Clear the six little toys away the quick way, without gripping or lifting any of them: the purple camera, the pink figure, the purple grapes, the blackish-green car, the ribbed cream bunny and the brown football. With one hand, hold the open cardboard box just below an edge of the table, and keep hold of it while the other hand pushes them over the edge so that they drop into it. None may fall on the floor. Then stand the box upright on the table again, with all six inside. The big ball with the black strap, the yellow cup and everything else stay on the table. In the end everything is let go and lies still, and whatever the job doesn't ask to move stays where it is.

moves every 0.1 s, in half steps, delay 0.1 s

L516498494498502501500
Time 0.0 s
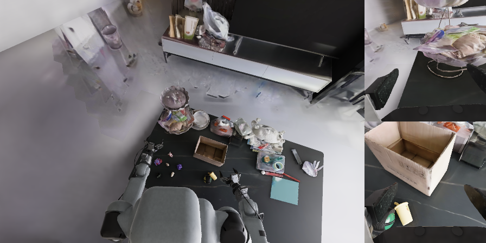C564 R576808307482558579598502521101e583722167 L445810371521530593597501478101e412760216

L532496491493504502500
L571486479488508505500
L598480472484510506500
L623472465482512505500e500502508
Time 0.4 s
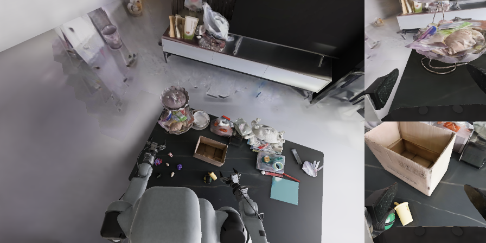C564 R576808307482558579598502521101e583722167 L454810368523538590597502474101e413760216

L627472464479512506500e501506519
L633470466481516507500
L634470468482514505500
L630480467479512506500
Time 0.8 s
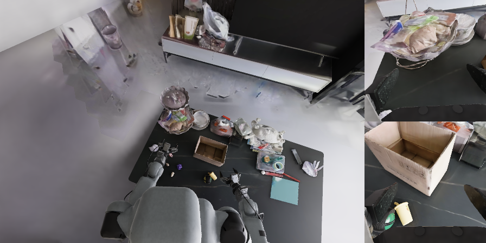C564 R576808307482558579598502521101e583722167 L478807360527554580594503466101e415762219

L632482468479514506500e535518560
L630486469482514505500e450500644
L628488468481516507500
L611500470483516514500e450468702
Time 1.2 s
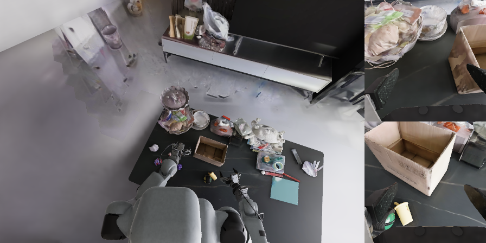C564 R576808307482558579598502521101e583722167 L504805353531567568591498460101e418764235

L603498474486516513500e498468666
L570496487493512508500
L542498493496506505500
L518504495e506490531
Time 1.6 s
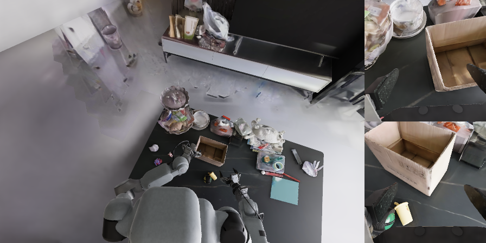C564 R576808307482558579598502521101e583722167 L521805348532575558588499452101e415760263

L506500502e496492522
L496498505
hold
hold
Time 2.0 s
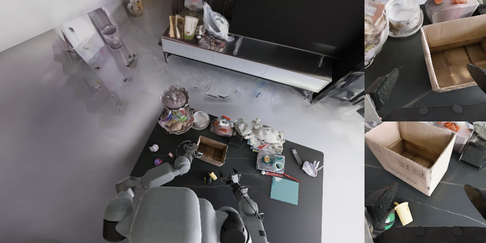C564 R576808307482558579598502521101e583722167 L523805348532575557588500452101e416759266

hold
R500500500500500500460 L504522514504492499460
R500500500500500500460 L509544526507482496460
R500500500500500500460 L515568527505480497460e532500520
R500500500500500500460 L514578529504482499460e533496528
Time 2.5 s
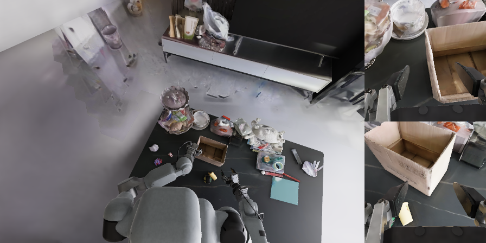C564 R576808307482558579598502521073e583722167 L524808351530572562590500457071e419760265

R500500500500500500461 L508552529506492502460
R500500500500500500473 L504532514501498502460
R500500500500500500487 L500512508500500500469
L503502503500502500484e498494514
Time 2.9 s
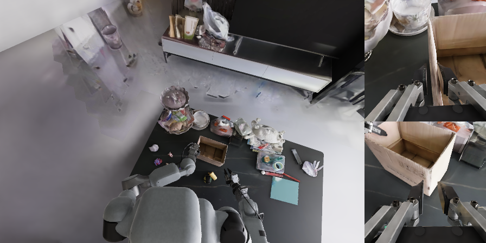C564 R576808307482558579598502521024e583722167 L526819356525571566594500465011e423759269

Le497494512
hold
hold
hold
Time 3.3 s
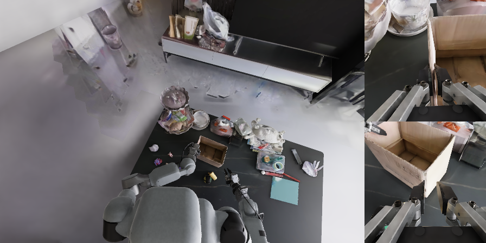C564 R576808307482558579598502521021e583722167 L526819356525571566593500464005e423758271

L498482501
L496464501
L479426506
L466394509e449472531
R498500499499496496500 L420416516e405458526
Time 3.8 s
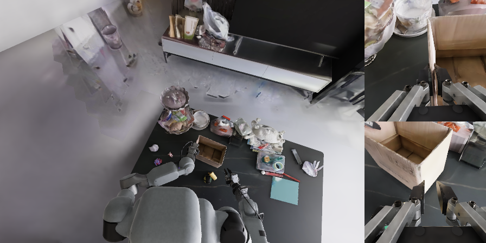C564 R576808307482558579598502521021e584722167 L522812355524572565593501464005e418757271

R496500499498492493500 L386452519505504497496
R487500500496484484500 L359488505502504501496
R482500499494478477500 L362488495501504498496
R471498500494468471500 L376490462
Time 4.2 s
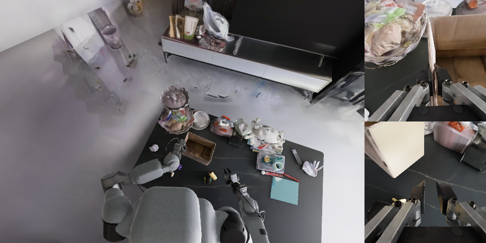C564 R575809307481561577596494529021e588720169 L498804357526571565593501462005e395747271

R463500500491462466500 L381492438
R448502499492454462500 L400496408e397426431
R435500502492446462500 L407498396e409422428
R418500503491440460500 L419500383498500499496
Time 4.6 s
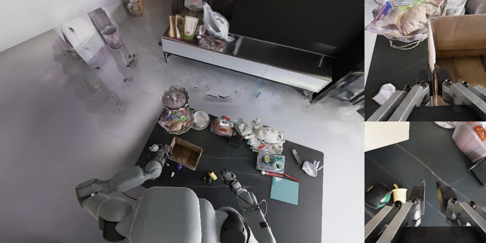C564 R567810307477572566579474556021e600715178 L473804345526571566593501463005e373732258

R405498504493434460500 L426502374
R384500504494428465500 L429502373
R378506504494424465500 L426506374496500499496
R365508507495420467500 L426508374
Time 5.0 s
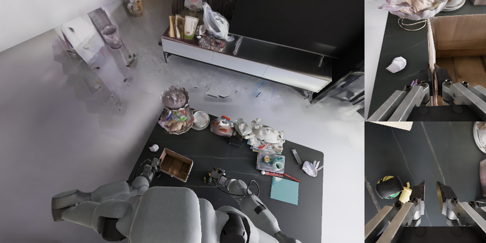C564 R549812306472583548533462586021e615715200 L456804322525571566593501464005e359714244

R356508508496416472500 L427506372496500501496
R347510512496416478500 L425508372
R344516513497418482500 L423508371494498500496
R346522514498420487500 L420510373494498500496
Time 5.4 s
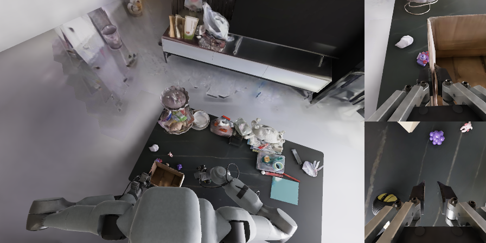C564 R520815305468591525470465589021e611732229 L439804299525571566593501464005e352694238

R349526512499420489500 L420512373
R359532513498426493500 L416518374
R364536510497430495500 L416524374493500502496
R380542511499438498500 L424526388495500503496
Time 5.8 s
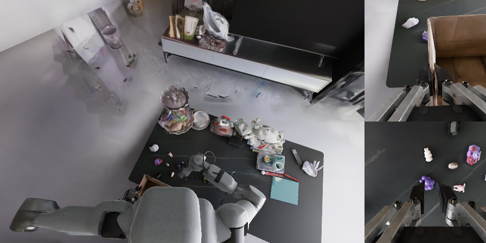C564 R488821306465593503424469558021e591748256 L424806275525571566594500465005e351682238

R387542509500446500500e404502608 L434524404
R405544506498456499500e416490594 L457520431
R416542509500460500500 L472514452
R431540507500474500500 L492504479
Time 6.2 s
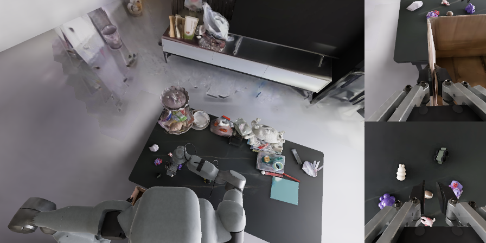C564 R465828307465593489409468525021e571751275 L412810259524573565594501465005e351682238

R442540506498484499500 L498502491
R455534504498492499500e453490532 L504500499
R465528506e467488528 L504500499
R482520505 L504500499
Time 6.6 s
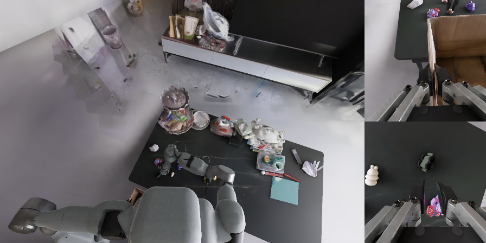C564 R453834307465592485407467516021e559750281 L411810257523573564594501465005e351682238

R485512502 L504500499
R495506503 L504500499
R497502503
hold
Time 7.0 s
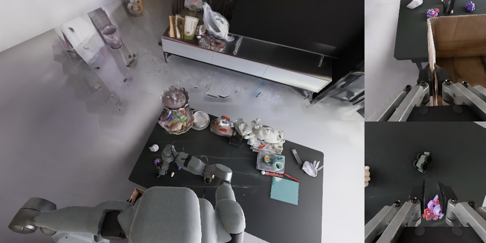C564 R451837307466593485406468516021e555750283 L411810257524573564594500465005e351683238

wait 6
L500520500498500501496
L502538501496500501496
L501578504495500503496
L498612506493500504496
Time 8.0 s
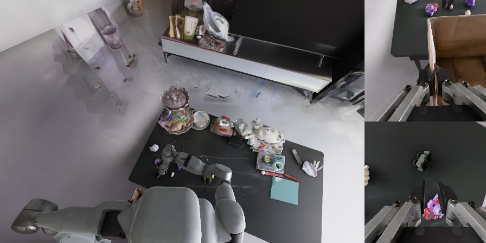C564 R450837308466593485406468516021e555750283 L412816256524575562594499465005e352687236

L496632507493500504496
L493638510493500504496
L494622515494500505496
L496602522496500505496e527570472
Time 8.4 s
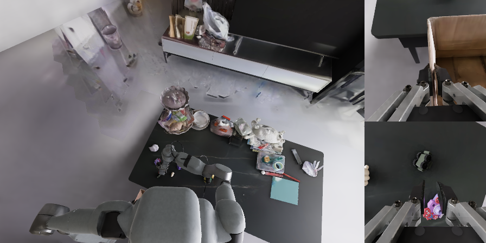C564 R450837308466593485406468516021e555750283 L412842256522579557594498466005e355705232

L498574522e520550473
L496552520
L495532511
L497520510
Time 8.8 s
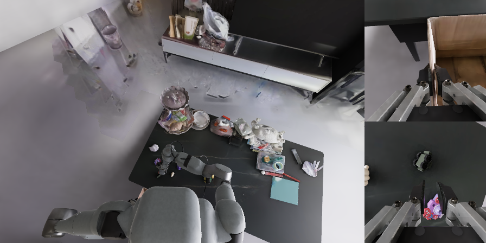C564 R450837308466593485406468516021e555750283 L413856259521580556594499466005e359715228

L498510508
L498504506
hold
hold
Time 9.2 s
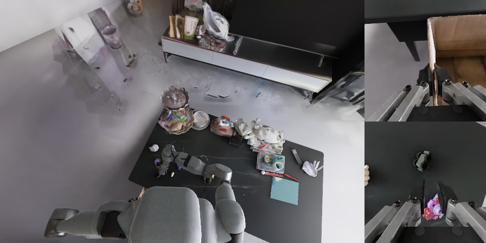C564 R450837308466593485406468516021e555750283 L413858260521580556594500466005e360717228

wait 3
R497524497
R493548496502502501500
R498556487
R503552484
R500528473
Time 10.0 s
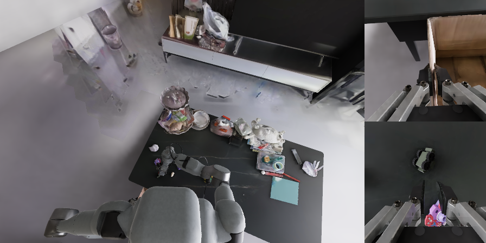C564 R449844308465593487407467516021e553751282 L413858260521580556594500466005e360717228

R497512460
R489502416e515512477
R484502383e519520464
R481500359
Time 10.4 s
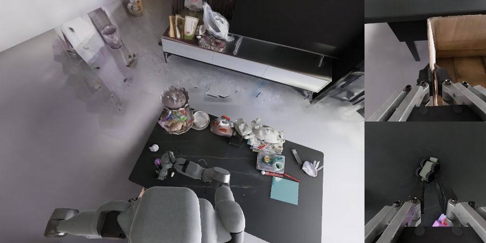C564 R448847298466593488407468517021e554753278 L413858260521580556594500466005e360717228

R477498358
R480498361
R480498361
R488478411
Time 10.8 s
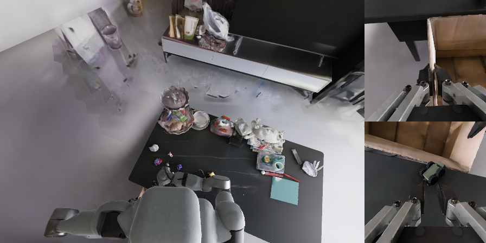C564 R443847272466593488407468517021e556758269 L413858260521580556594500466005e360717228

R497458460
R525450522494518498500
R548452551489536495500
R577474585490544493500
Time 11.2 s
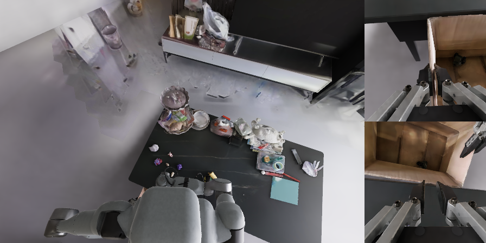C564 R446840267466593486408470525021e559759266 L413858260521580556594500466005e360717228

R587488596489544495500
R603500605487544494500
R600498606487544494500
R600498608488546492500
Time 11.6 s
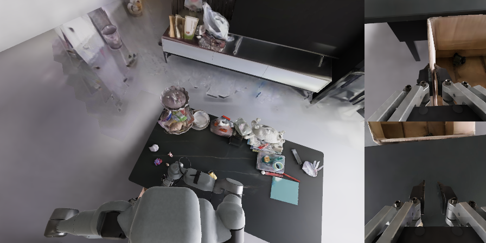C564 R461838283466593488417476551021e571756264 L413858260521580556594500466005e360717228

R598500606488544492500
R577502581492532493500e536478511
R556502558495524494500e528480512
R526500526498512499500
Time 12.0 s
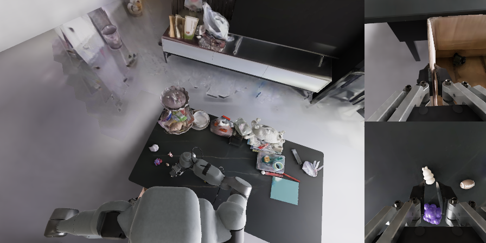C564 R480838304467594490436486576021e579752265 L413858260521580556594500466005e360717228

R512500510
hold
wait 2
R502522499498498499493
R502546499498498499493
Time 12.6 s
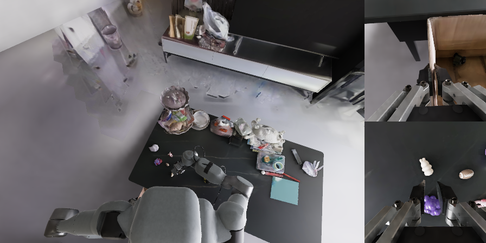C564 R482838306467594491439486578020e581751265 L413858260521580556594500466005e360717228

R500554494498500499495
R499554489
R485532479
R475512470
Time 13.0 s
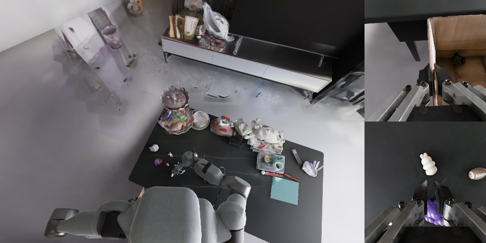C564 R482847306467594491439486578015e578753265 L413858260521580556594500466005e360717228

R442502448
R418500430
R403498418
R409498419
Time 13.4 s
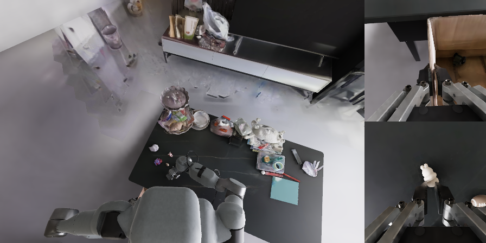C564 R470849297468594491439487578015e572756263 L413858260521580556594500466005e360717228

R410498422
R411498420
R411498420
R415502421
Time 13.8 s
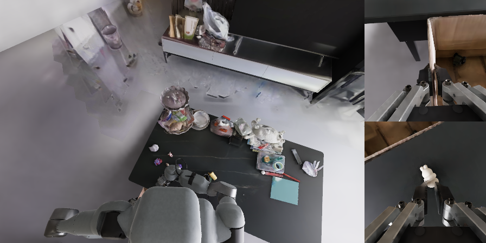C564 R452848283467594491439486578015e560761259 L413858260521580556594500466005e360717228

R415502421
R415502421
R448478449
R482454476
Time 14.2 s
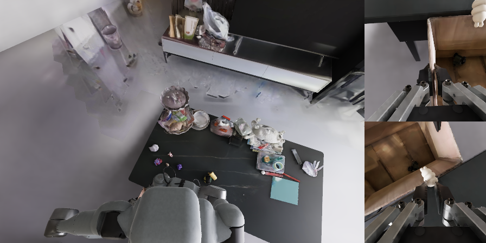C564 R436847269467594490439487578015e549764256 L413858260521580556594500466005e360717228

R513448527506488502500e513494518
R526450553510476503500e525484543
R547470595512474503500
R558484617512474503500
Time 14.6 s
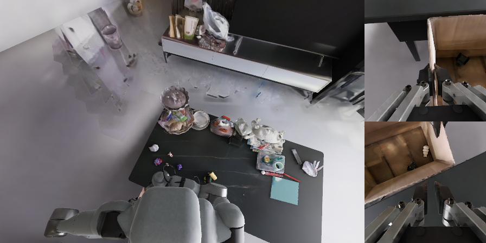C564 R439839273467594489430484570015e551762261 L413858260521580556594500466005e360717228

R571496629510476501500
R569500628510476501500
R571502629510478501500e537452573
R569502628510478501500e533448572
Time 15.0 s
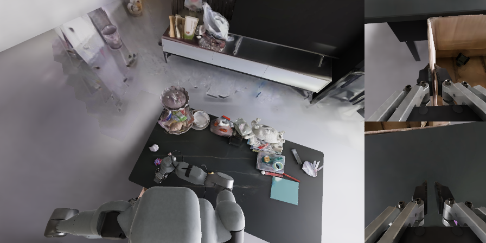C564 R451837297466594489419477553015e559755274 L413858260521580556594500466005e360717228

R571504627513476500500
R567504620510478501500
R553504590506484500500
R541502568504492499500
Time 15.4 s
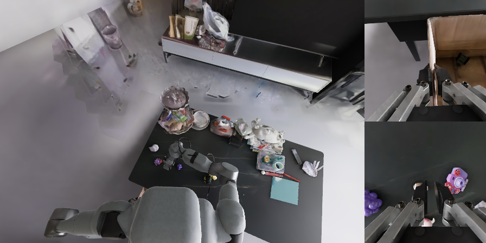C564 R462838317466594489412473538015e563747284 L413858260521580556594500466005e360717228

R516500530
R507500512
hold
hold
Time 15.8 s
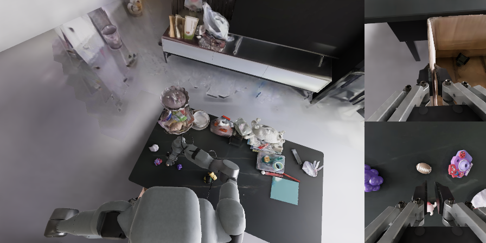C564 R467838326467594490410472534015e563744288 L413858260521580556594500466005e360717228

R498520501502498501500
R496544501502496501500
R498556493
R501556488
R497532474
